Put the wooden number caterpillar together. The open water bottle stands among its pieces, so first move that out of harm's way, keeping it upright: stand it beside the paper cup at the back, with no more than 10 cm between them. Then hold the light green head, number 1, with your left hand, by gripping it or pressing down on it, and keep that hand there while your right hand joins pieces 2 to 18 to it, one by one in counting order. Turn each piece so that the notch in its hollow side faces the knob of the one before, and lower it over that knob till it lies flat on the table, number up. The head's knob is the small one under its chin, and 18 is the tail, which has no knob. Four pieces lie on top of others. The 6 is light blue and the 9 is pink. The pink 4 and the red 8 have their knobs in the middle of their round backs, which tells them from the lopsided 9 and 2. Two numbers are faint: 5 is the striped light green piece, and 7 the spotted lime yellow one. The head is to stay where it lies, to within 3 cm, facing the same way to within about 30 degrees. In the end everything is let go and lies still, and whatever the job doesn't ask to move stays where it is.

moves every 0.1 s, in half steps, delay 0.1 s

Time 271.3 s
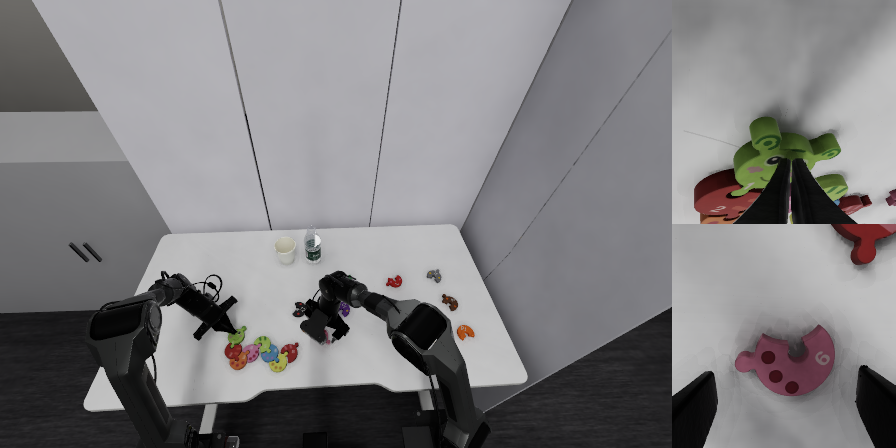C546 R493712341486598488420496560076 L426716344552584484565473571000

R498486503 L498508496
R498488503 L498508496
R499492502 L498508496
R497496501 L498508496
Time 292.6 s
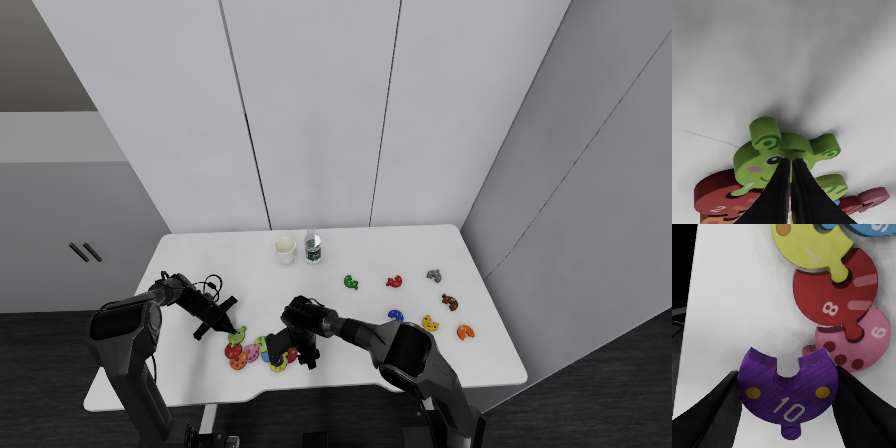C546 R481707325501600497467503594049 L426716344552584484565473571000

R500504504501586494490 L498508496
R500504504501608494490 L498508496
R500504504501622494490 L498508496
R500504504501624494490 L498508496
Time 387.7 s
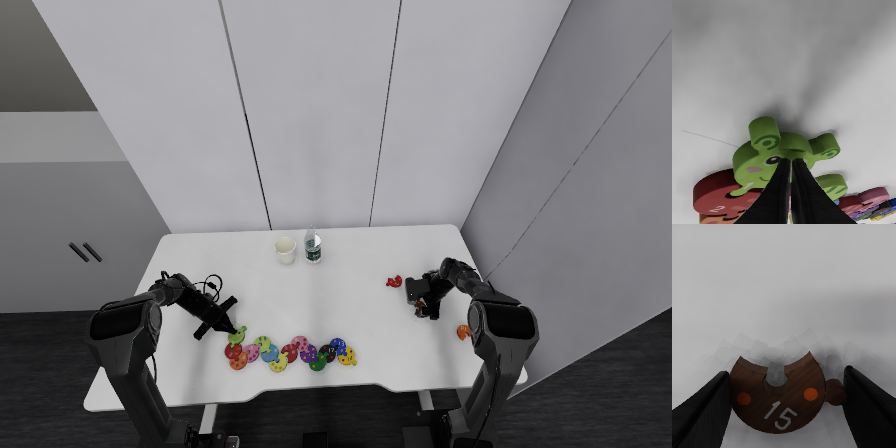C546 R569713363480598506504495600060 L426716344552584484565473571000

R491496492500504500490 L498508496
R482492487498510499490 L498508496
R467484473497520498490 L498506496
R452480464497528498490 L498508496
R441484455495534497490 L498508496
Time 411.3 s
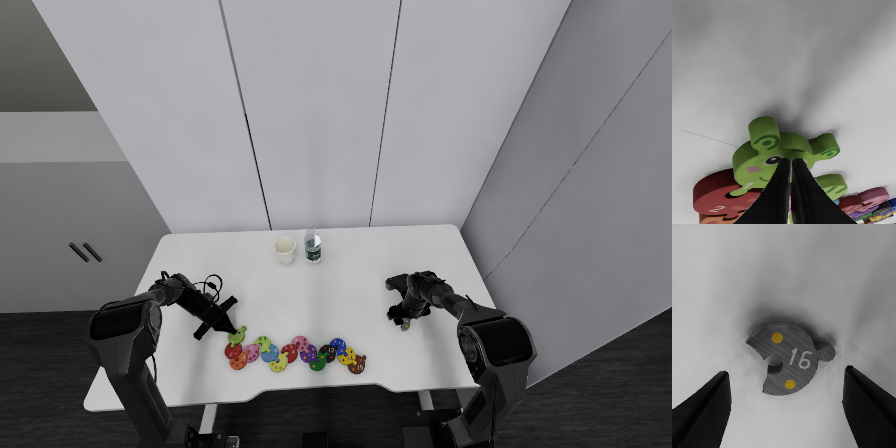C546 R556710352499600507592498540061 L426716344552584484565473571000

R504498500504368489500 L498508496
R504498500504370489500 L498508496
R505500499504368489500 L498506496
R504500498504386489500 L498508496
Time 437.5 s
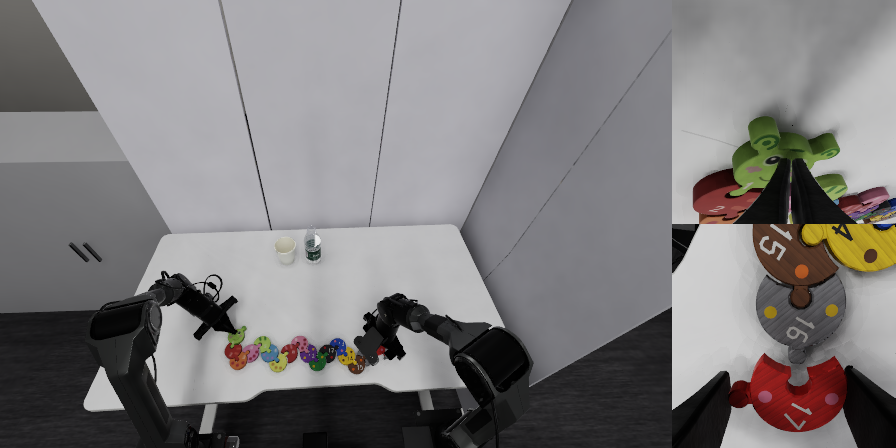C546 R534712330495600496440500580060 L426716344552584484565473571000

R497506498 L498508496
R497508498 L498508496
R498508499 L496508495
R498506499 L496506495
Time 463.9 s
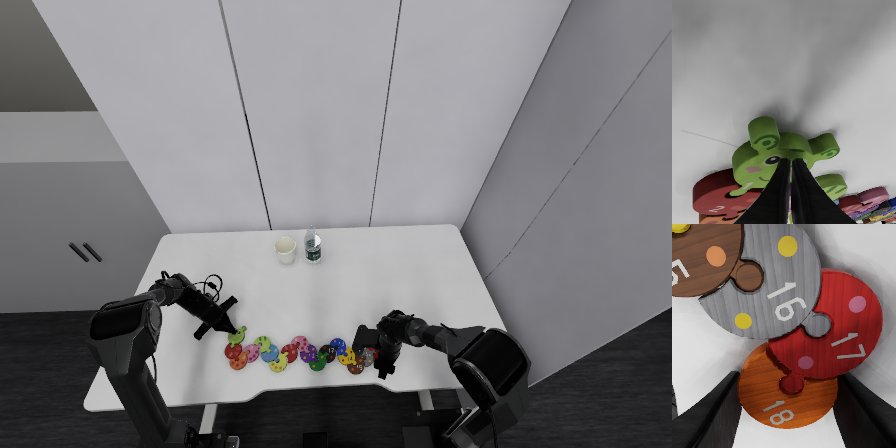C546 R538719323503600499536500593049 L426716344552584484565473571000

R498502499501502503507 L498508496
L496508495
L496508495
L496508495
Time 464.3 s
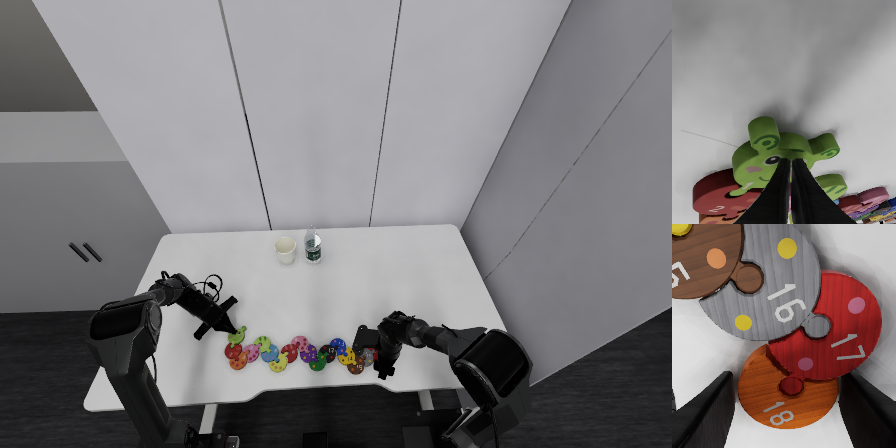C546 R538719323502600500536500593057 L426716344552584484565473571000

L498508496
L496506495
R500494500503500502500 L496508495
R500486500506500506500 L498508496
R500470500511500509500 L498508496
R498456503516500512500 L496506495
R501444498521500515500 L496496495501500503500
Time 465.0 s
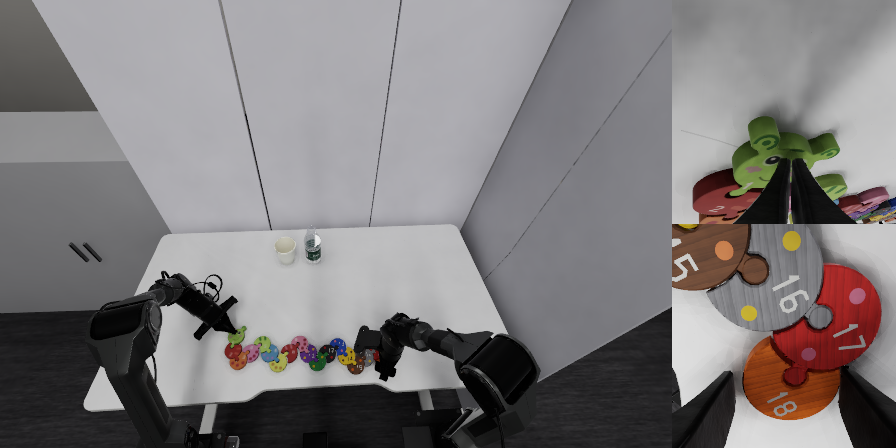C546 R538717323499600503536498593056 L426716344552584484565473571000

R505440491523500516500 L496486495505500503500
R508432486525500520540 L489464498513498505500
R509428485531500523540 L483442501521496508500
R510426483532500524529 L470420508527492509540
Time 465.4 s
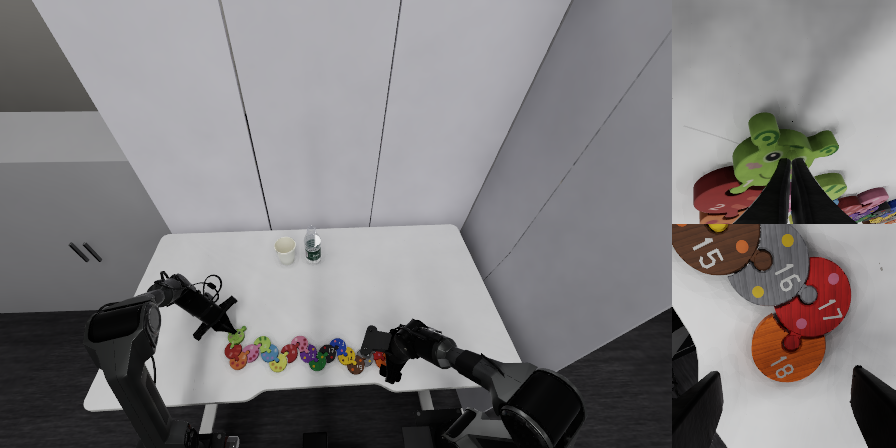C546 R539707321490598516537489592080 L426714344551585487565472571000

R512430484532500524510 L458410512531488511540
R509440489530500520500 L455418513528488512540
R506450490525500517500 L460428509524488510540
R504468493514500511500 L475454503515492506540
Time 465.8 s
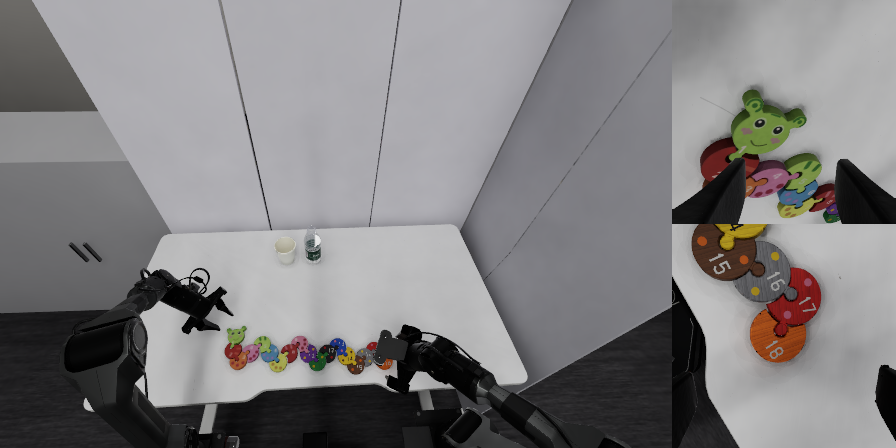C546 R541697318478592533539477589099 L420702347546589503563465569053

R502482497508500507500 L485474498507496504539
R501492498 L491486495503498502522
R500494500 L493488496503500502508
R499494502 L493488496
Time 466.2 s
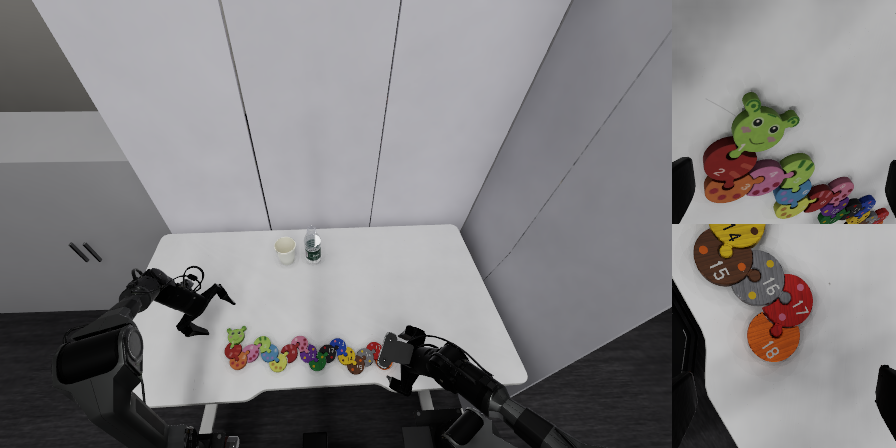C546 R541695318476590537539475588099 L419699348545589507562463569099

R499492502 L493488496
R499494502 L495490497
R499494502 L498494496
L499498497
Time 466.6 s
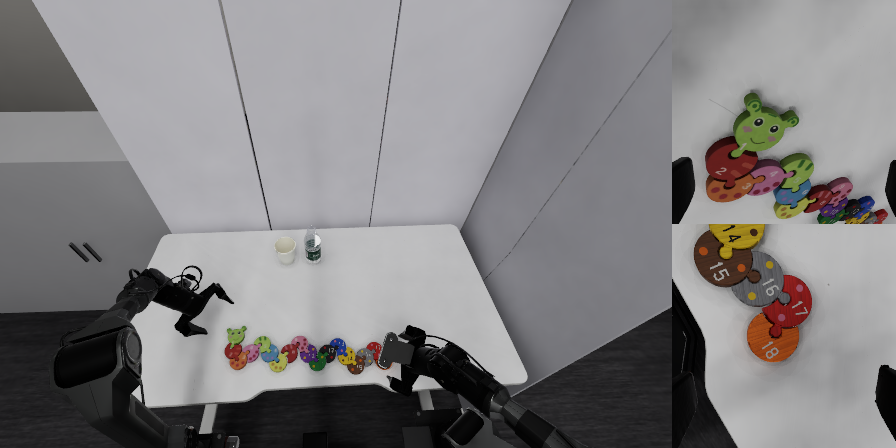C546 R541694318475589537539474588099 L418697348544589508562463569099

hold
hold
hold
hold
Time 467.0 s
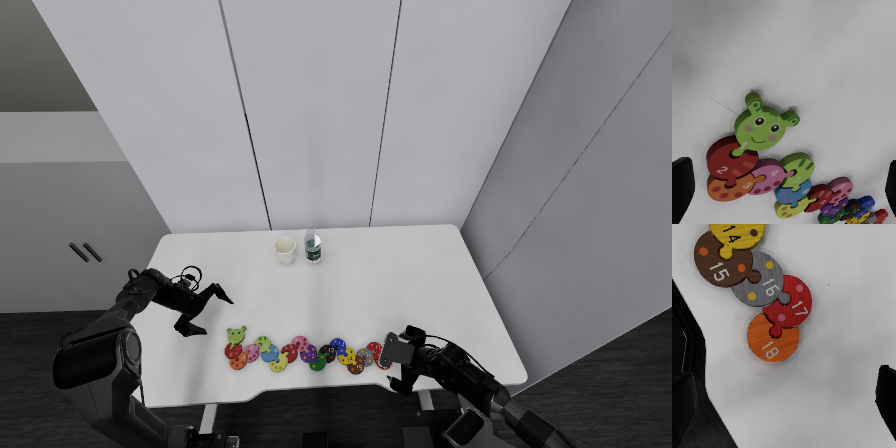C546 R541694318475589537539475588099 L418697347544589508562463569099

hold
hold
hold
hold
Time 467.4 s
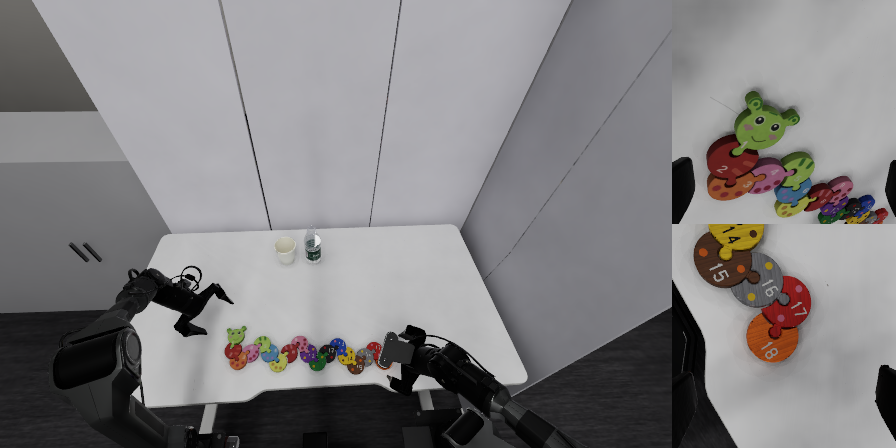C546 R541694318475589537539475588099 L418697347544589508562463569099

hold
hold
hold
hold
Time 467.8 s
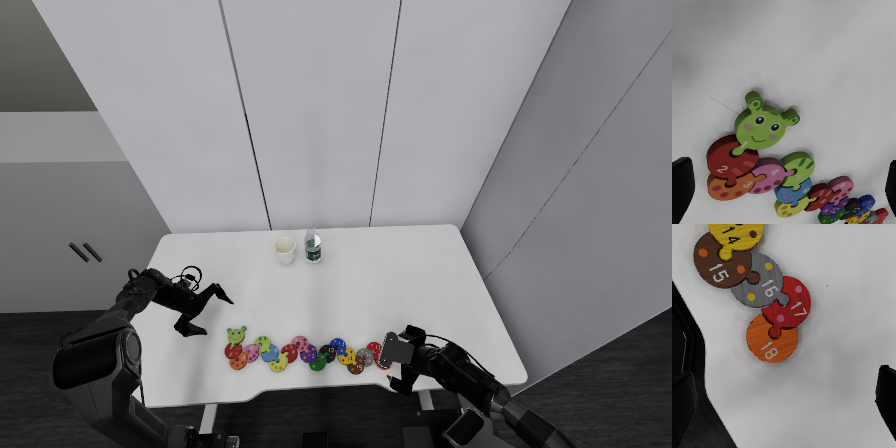C546 R541694318475589537540475588099 L418697347544589508562463569099

done
